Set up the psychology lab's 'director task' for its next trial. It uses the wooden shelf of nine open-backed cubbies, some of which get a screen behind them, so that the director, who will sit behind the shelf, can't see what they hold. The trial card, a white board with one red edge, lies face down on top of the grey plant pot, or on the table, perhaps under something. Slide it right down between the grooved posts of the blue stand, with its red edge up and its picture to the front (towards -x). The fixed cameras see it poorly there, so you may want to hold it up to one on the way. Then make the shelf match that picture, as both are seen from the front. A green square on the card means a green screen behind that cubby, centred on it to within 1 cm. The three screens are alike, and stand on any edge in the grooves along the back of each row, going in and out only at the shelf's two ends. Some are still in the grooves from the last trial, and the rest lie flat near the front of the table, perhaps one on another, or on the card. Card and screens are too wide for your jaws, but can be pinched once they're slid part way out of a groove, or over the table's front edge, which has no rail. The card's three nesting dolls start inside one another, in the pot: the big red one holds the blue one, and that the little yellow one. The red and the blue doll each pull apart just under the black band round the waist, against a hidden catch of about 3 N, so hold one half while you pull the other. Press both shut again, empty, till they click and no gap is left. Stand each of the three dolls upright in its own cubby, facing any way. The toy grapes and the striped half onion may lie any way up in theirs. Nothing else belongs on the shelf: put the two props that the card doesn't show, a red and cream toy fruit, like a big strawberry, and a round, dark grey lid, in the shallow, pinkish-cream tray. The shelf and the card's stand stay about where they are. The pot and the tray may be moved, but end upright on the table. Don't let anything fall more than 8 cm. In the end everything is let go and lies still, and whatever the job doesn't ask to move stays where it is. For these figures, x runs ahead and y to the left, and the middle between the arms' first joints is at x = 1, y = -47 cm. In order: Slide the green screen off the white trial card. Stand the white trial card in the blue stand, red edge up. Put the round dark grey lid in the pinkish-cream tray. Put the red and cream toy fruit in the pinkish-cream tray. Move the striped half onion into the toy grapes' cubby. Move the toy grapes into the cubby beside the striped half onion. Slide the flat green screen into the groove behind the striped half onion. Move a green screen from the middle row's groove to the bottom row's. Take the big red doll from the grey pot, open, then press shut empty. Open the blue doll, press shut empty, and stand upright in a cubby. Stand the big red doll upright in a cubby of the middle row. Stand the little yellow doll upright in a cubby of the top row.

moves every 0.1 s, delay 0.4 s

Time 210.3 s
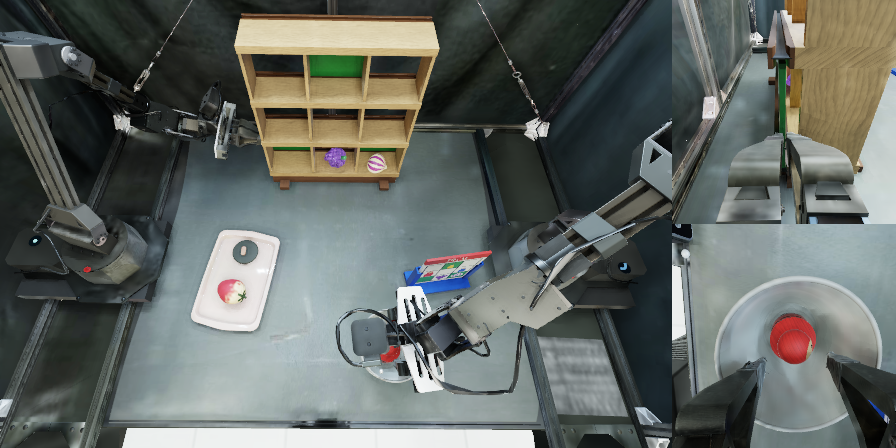C563 R529657270475597497489500599046 L460660392598521498502500600000

R500511503
R501509503
R501509503
R500510503
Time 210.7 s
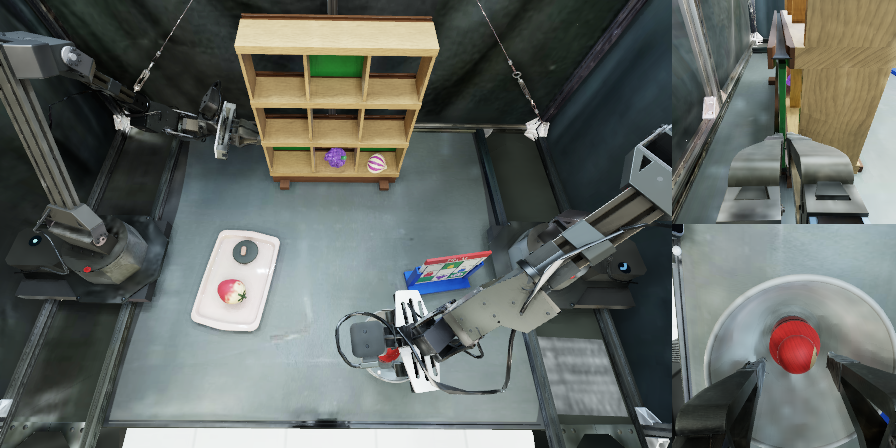C563 R529662270475597497488500599046 L460660392598521498502500600000

R500509503
R500506503
R501504503
R501504503501500499460
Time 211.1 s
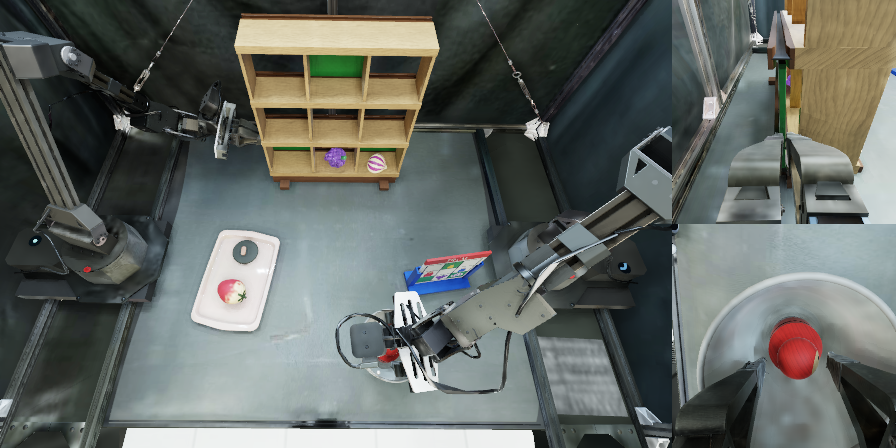C563 R529664270475597497488500599046 L460660392598521498502500600000

R501503503500501499460
R501503503500500499468
R501503503500500499468
R501503503500501499468
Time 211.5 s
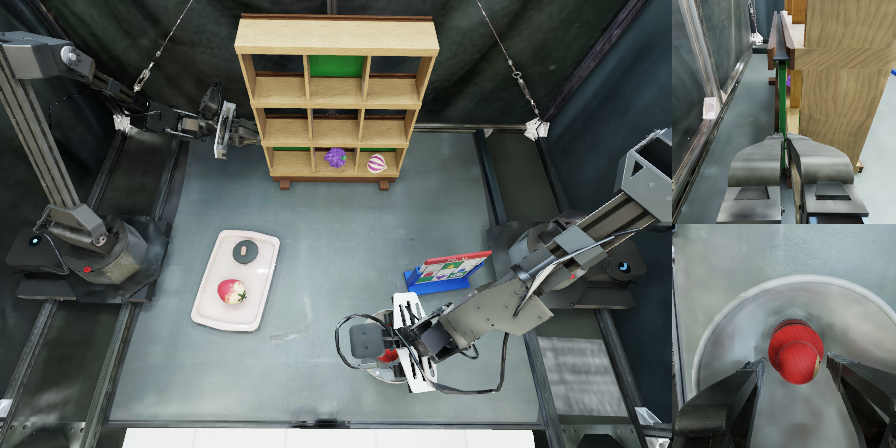C563 R529665269475597497488500599046 L460659392598521498502500600000

R500502503
R500502503
R500502502
R500502502
R501502502
R500502502
R500502502
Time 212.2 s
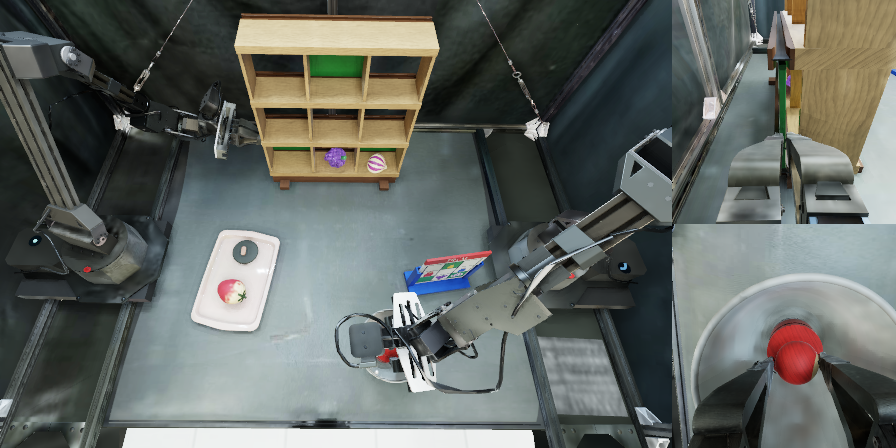C563 R529665270476597497489500599033 L460659392598521498502500600000

R500502502
R501502502
R500502502
hold
R500502502
R500502502
R500502502 L490501500
R501502501 L479501500
R500502502 L472500492499498504514
R500502502 L470500484498496508509
R500502502 L480501471497495512506
R501502502 L488503463495493515500
L494503469496494513500
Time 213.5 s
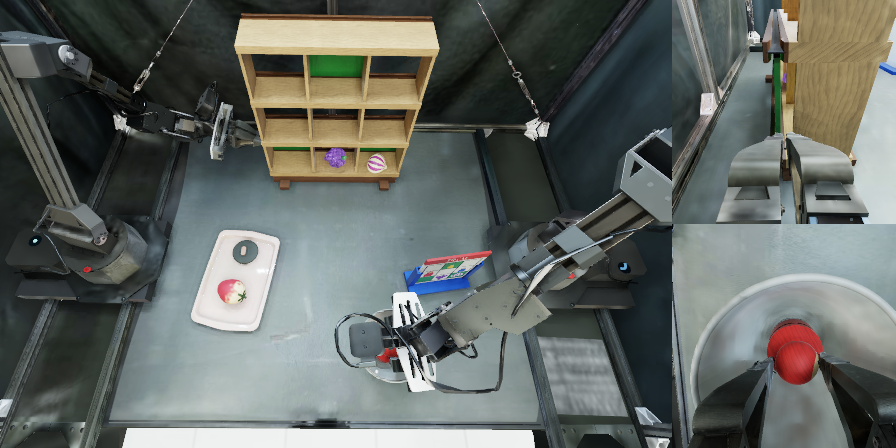C563 R529665270476597497489500599033 L456660391598522497503501600002

L499505467495495513505
L501507464494494515505
R500501502 L501506471496495512500
L505507469497496513508
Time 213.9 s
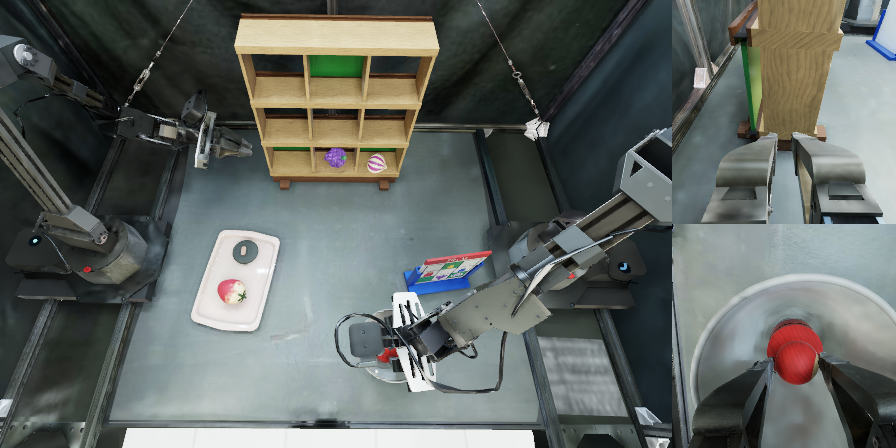C563 R529665270476597497489500599033 L450660382594535503496504600009

R500502501 L506508468496493516508
R501502502 L508508472496496513500
L513506473498495512510
L516506475497492513509
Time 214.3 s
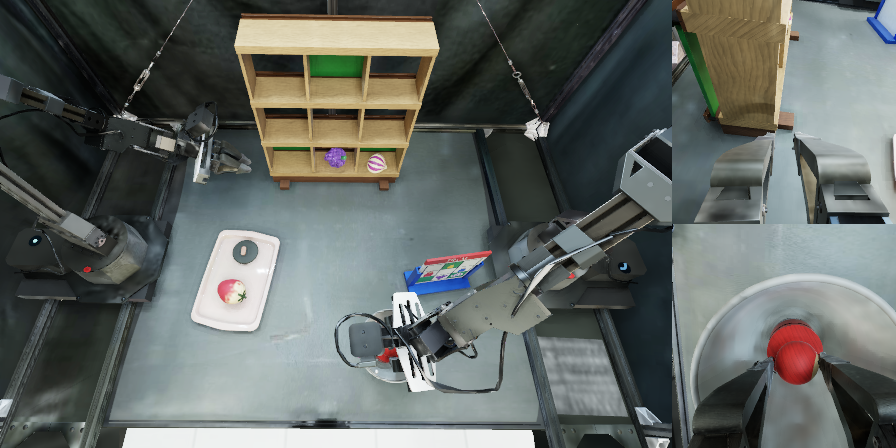C563 R529665270476597497489500599033 L450661370587550506489508599015

L519504473498493512505
R500492501 L523501474500493509510
R500483501 L527498479501491507510
R501476501 L534494478502491506506
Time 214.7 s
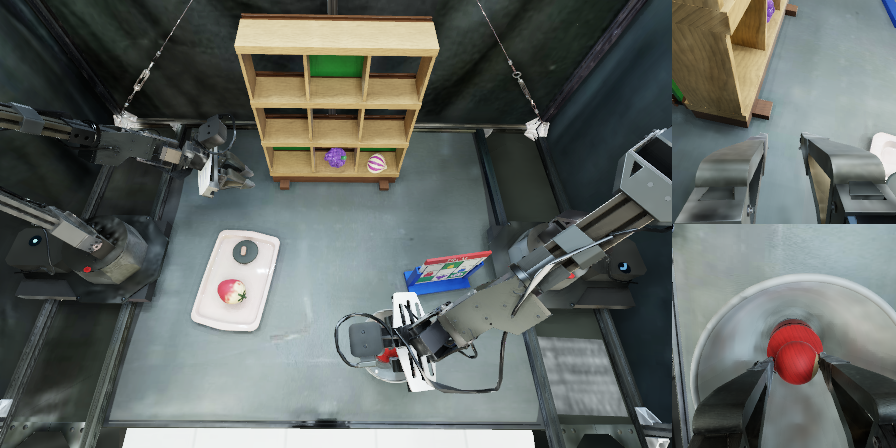C563 R529665270476597497489500599033 L454662360577563509479511597027

R497477499 L526494487502494504500
R494468497499500503490 L525495487503494502508
R493460496499499503490 L528496485504492502508
R494453495498499504490 L534496476504492502500
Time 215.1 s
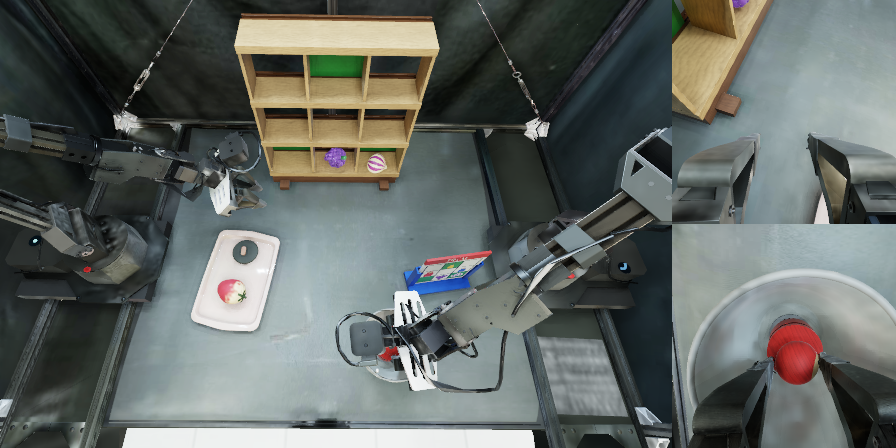C563 R530665271478598499490499599033 L461663350568571515468511594038

R495462495498499504490 L526497482502494501500
R495462495498500503490 L523499481503493500508
R496459495498499503490 L524501479504491498508
R495453495498499503490 L528501469507492498500
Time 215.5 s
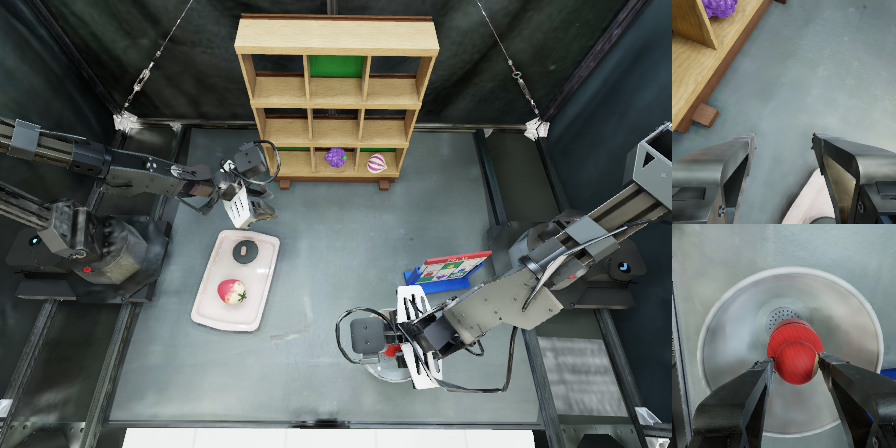C563 R531658271479598500490498599033 L469661343565573522460508591046

R496463495498499504490 L523499478506496498500
R493464498498500504490 L520500478507495498508
R490462501498499504490 L521502476507492496508
R487457504498500504490 L524503466508492495505
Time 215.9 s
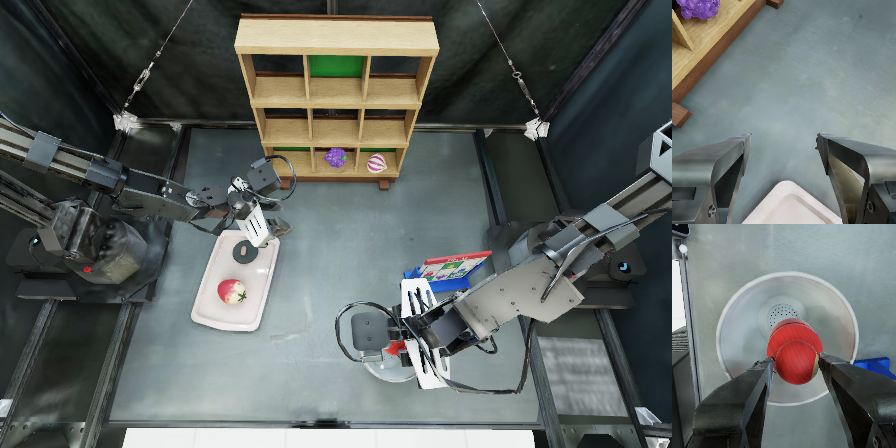C563 R530648271479598500490498599033 L476661334563572530451506587053

R490465503498500504490 L519502474507495496500
R482475511498500504490 L516503475508495495500
R474483518498500504490 L515505473508492494500
R466486526499501504490 L516505463510492492500
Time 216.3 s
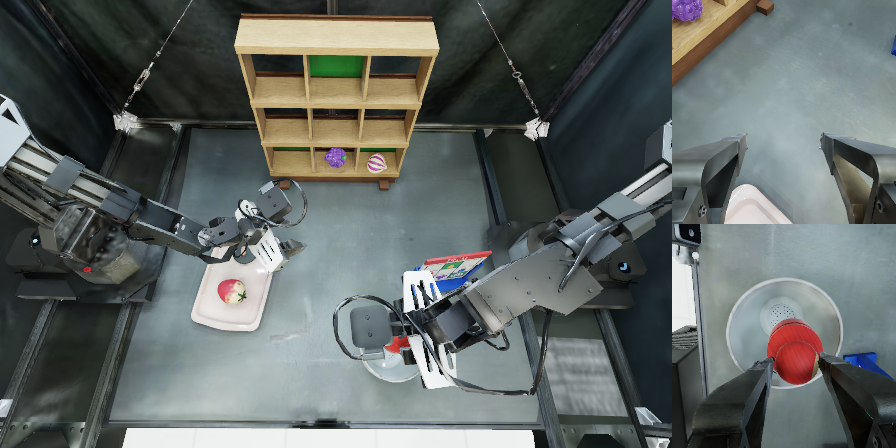C563 R529640272479598500489498599033 L482662325562568540444502583060

R475490519499501503490 L512503471508495494500
R475496516499500503490 L509503473507495493500
R473502517499500503490 L509505473507493492500
R468506521499500504490 L508507464509492490500
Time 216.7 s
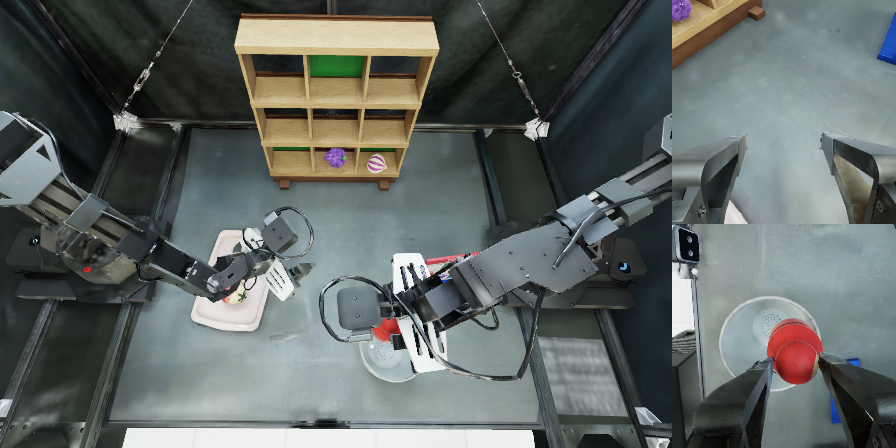C563 R523635277477597499489498599033 L486664315562561550438499578061

R475500515499500504490 L506504472507495493500
R477506513499500503490 L504505475506495493500
R477511512 L504506476506494491500
R474517515498499502490 L503508470507493490500
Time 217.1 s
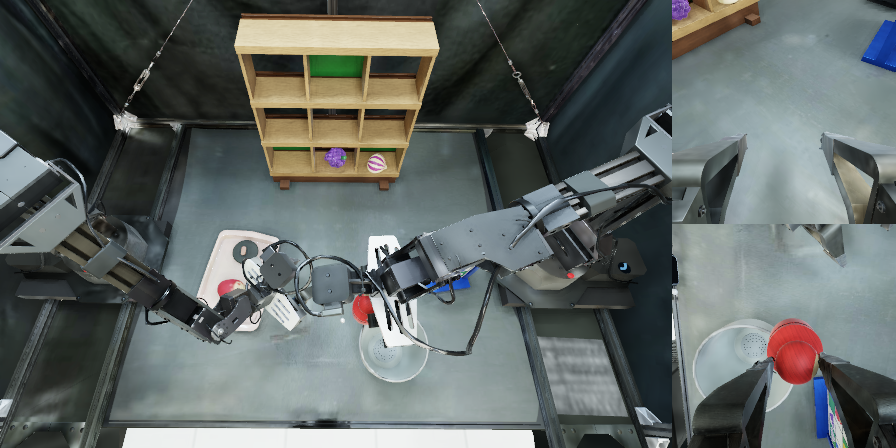C563 R515637284477597500489497599033 L488667305562552559432498573061

R479509512 L503505476505496493500
R480511511 L503506486503499495500
R478514510498499502490 L504509497502499497500
R475520514 L504511498502499498500
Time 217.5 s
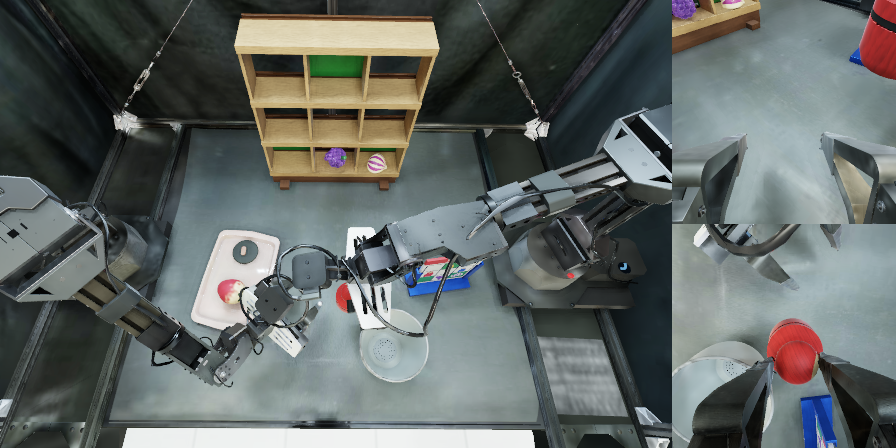C563 R508644290477597500489498599033 L489670296561543567427498568061

R480510511 L505506497
R485509507499501503490 L505502498
R488510501499500503490 L505498498
R490512500499499503490 L505497497
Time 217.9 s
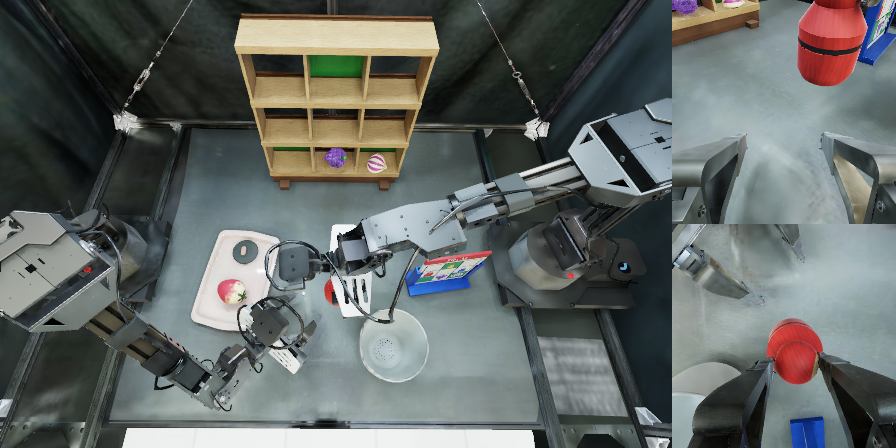C563 R503653295479598499488499599033 L488674291561539569425499567061

R493508500 L504497498
R496507499 L504497498
R496504499 L503497499
R497504498 L502498499
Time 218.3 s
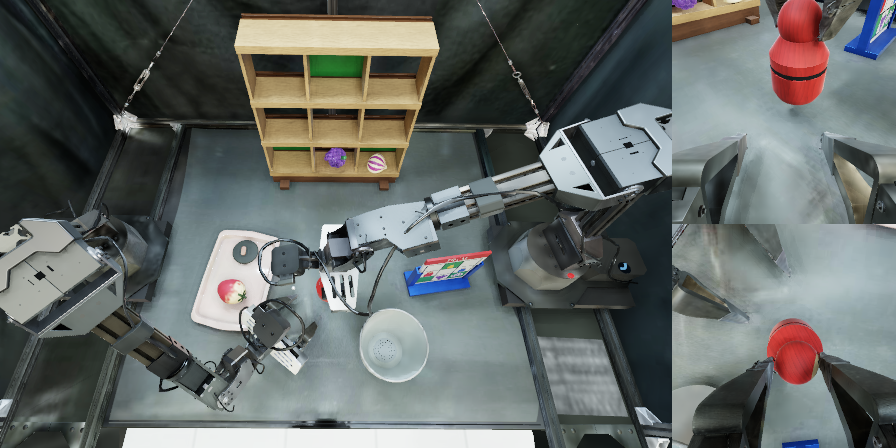C563 R499660298478598498489499599033 L488676291561539569425499566061

R497502498
R497501499
R497500498
R497501498
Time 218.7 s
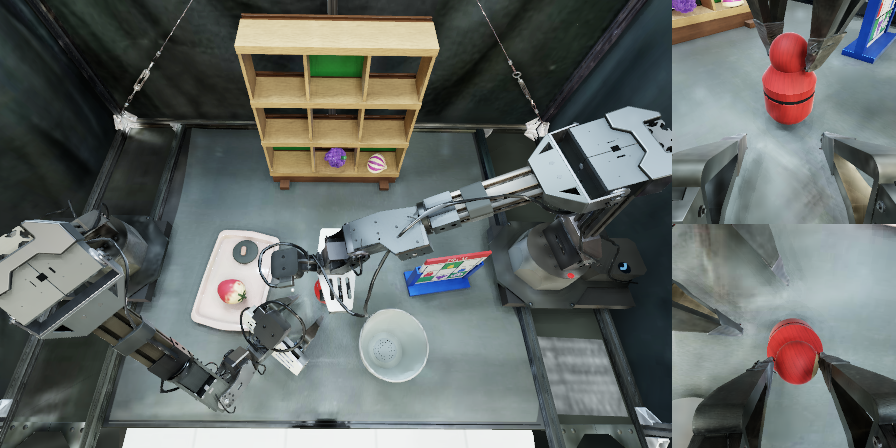C563 R498664299478597498489499599033 L489675291561537570425499566061

R497501499
R498501499
R498501499
R499501498
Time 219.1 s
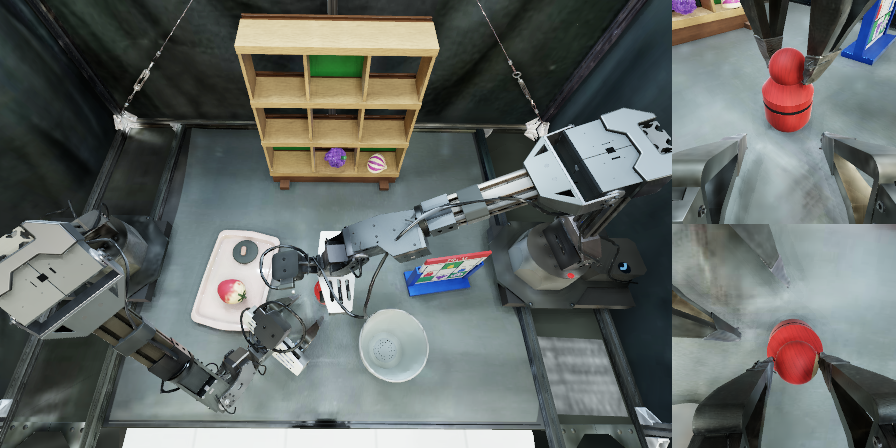C563 R498667299477597498489500599033 L490675291561537570425499566061

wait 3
R499501498
R498500499
R498500498
hold
L504501503
L507502507
L510502508
L511502512
L512502515
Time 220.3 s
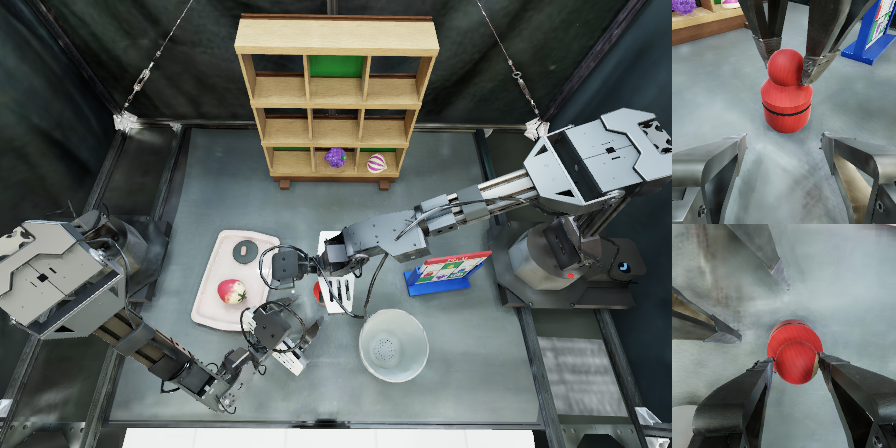C563 R497667299477597498489500599033 L490675291561537570425499566061

L513502515
L512502515
L511501513
R500501498 L509501511
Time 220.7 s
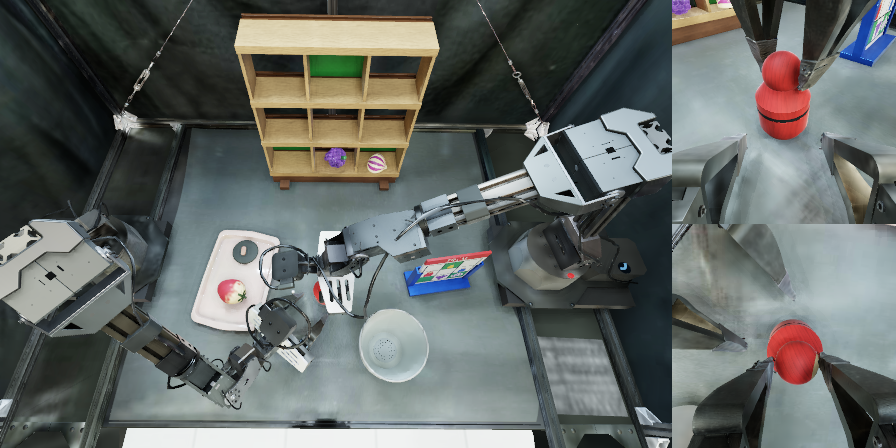C563 R497667299477597498489500599033 L492676293562537569426500567061

L506501508
L506500506
L506500507
L507500509
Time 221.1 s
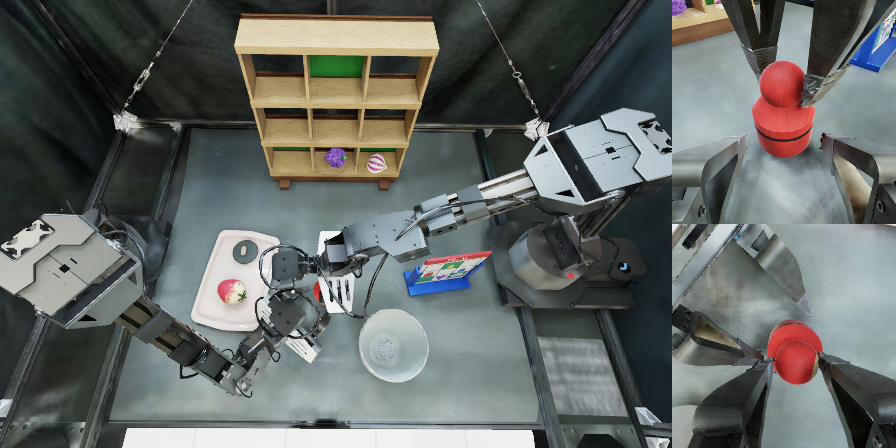C563 R497667299477597498489500599033 L495676297562537569425500567061

L507501510
L505501508
L503500505
L502500503
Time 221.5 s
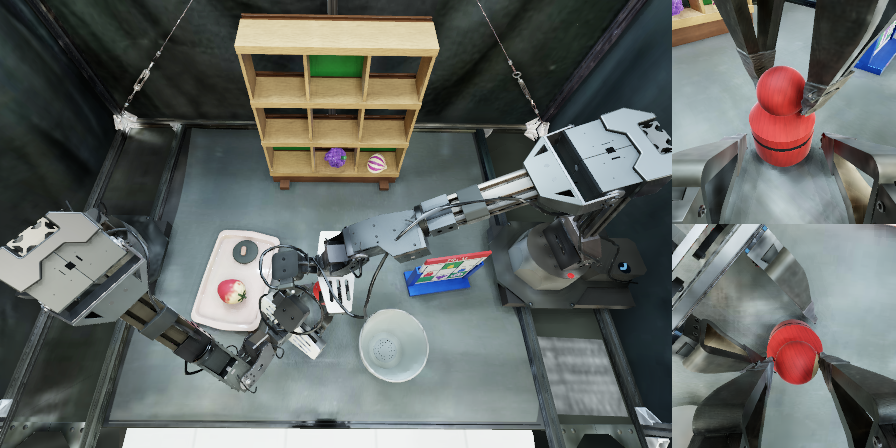C563 R497667299477597498489500599033 L497676298562537569425500567061

L501501503500500500460
L501500503500500500460
R498500499 L501500502501500500460
L501500502500500500460
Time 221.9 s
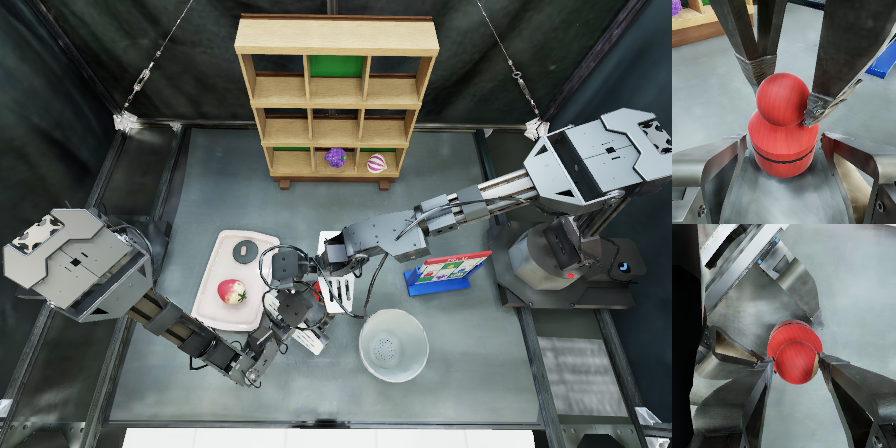C563 R497667299477597498489500599033 L499677300562537569425500566061

L502500502500500500460
L501501502
L501500502
L501500502
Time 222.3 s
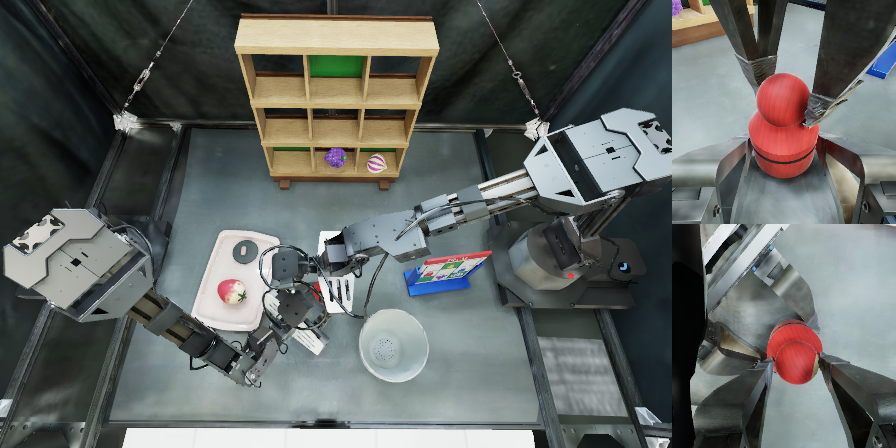C563 R497667299477597498489500599033 L499677300562537570425500566049

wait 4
L501500502
L501500502
R500502499 L501500502
L501501502
L501501502
hold
L501500503
L501500502
R498500498 L501500502
R498500498 L501500503
hold
L501500502
L501500502
R499497499 L501500502
R499493499 L501500502
R499487498 L501500502
R499482499 L501500502
R497471499
R496462497
R501456496499499504490 L497501498
R506451497499499505490 L496502498
R519461497499499505490 L497500497501501501514
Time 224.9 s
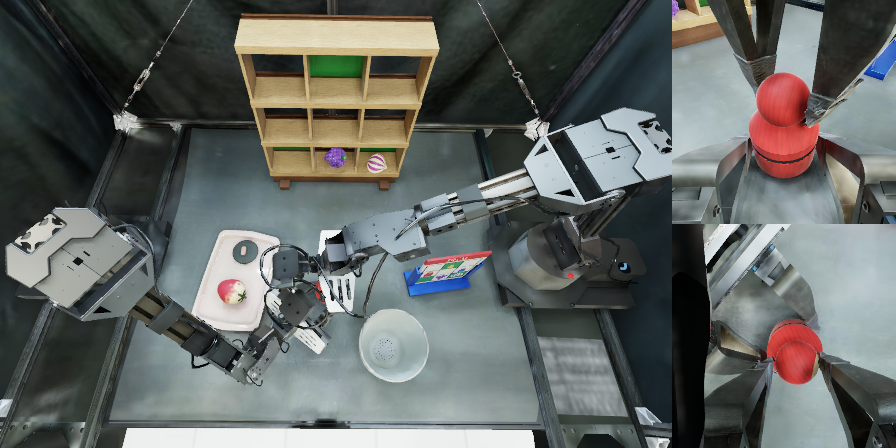C563 R498666299479598498489499599033 L500676301563536569426500567049

R531472499499499503490 L498500497500501500513
R527479499500499503490 L498500498500501500511
R525481498499499504490 L498493497502501499500
R524483497499499504490 L499488498503500498500
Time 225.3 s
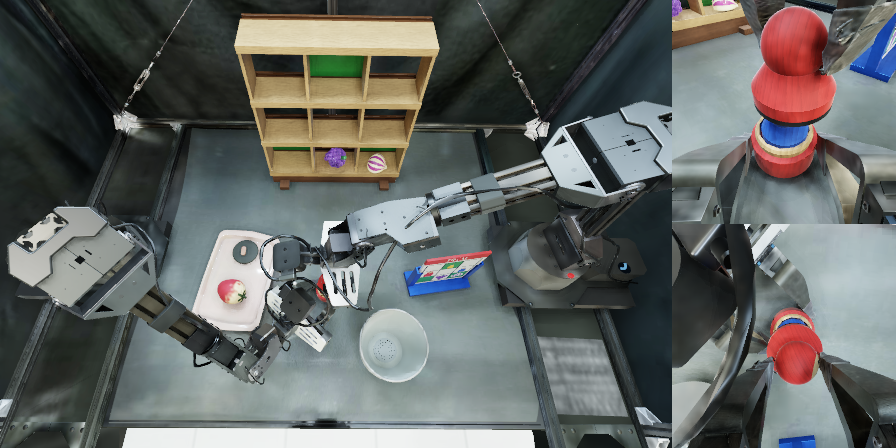C563 R501657300479598498490499599033 L500677302561537570425500566050

R523483496499499503490 L499485498503500497500
R513486496499499503490 L500482498503500496500
R505489494 L501478498503501496500
R500490494 L501478498503501496500
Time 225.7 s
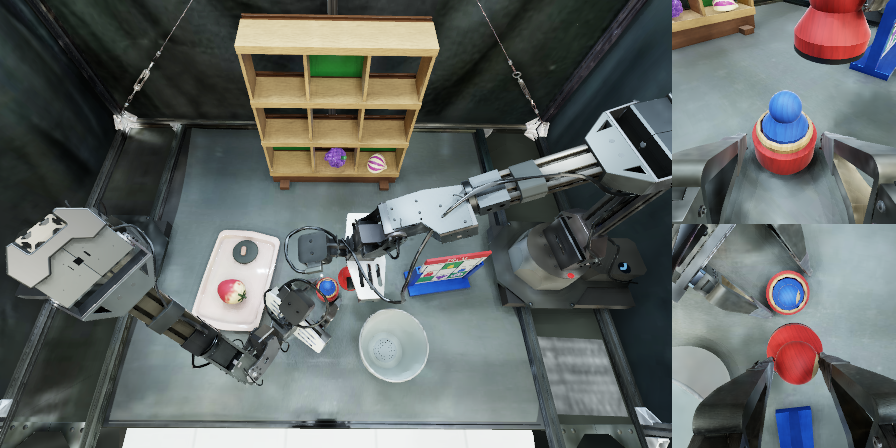C563 R511654302479598499490499599033 L499676301562536570425500566060

R499490494 L501484498502501497500
R499490493 L501486498502501497500
R499490494 L501486498501501497500
R499493495 L501484499501500497500
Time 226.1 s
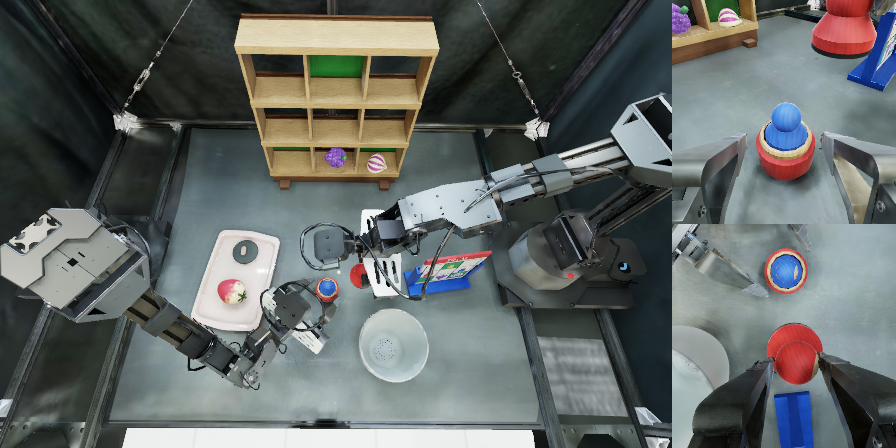C563 R516652302479598498490499599033 L498672301562531572425499566060

R499496497 L501483499501500497500
R499497499 L501484499502501497500
R499498500 L501487499
R498498500 L501490498
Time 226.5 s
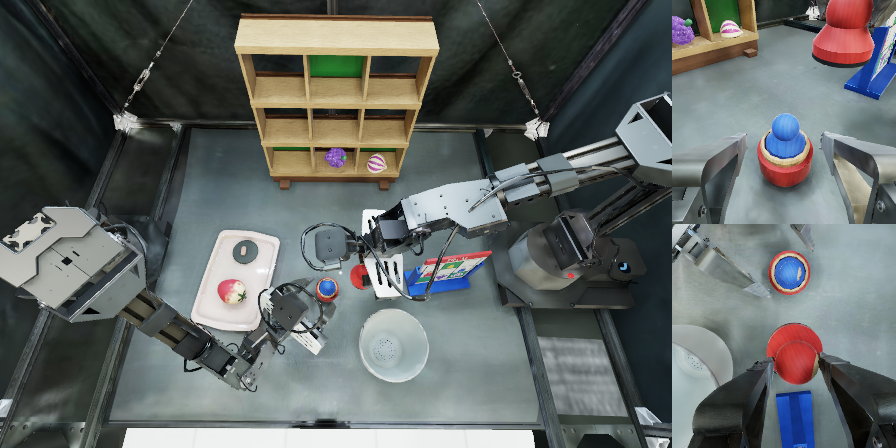C563 R516651301477597498489500599033 L498670300563528572425499566060

L501492499
L501492499
L501493499
L501493499
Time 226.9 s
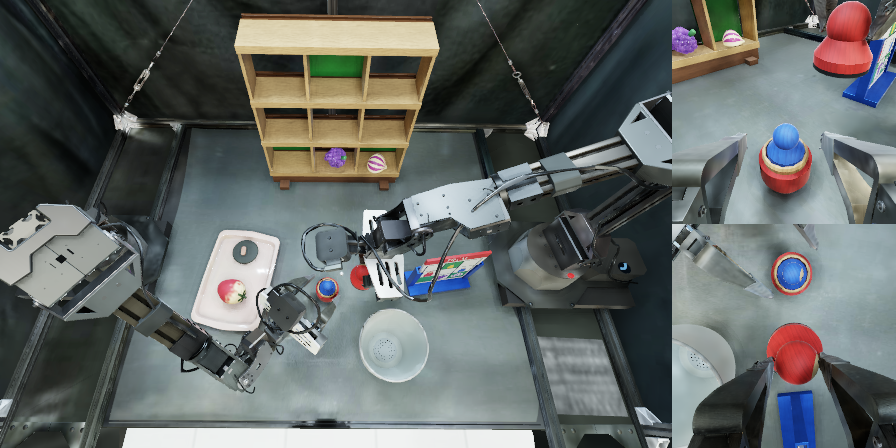C563 R516650301477597498489500599033 L498667300564526573425499566060

L501495499
L501497500
hold
hold
hold
